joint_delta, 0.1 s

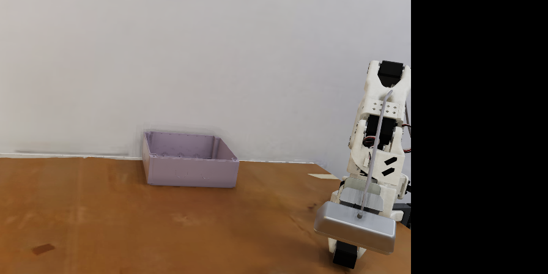R joints -51 -25 61 36 -86, 111 126 20, 20 26 -95, -79 62 0, 24. Camera 445 503 274, -30 -91 -28, -95 27 14

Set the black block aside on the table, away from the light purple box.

R489517502493498476
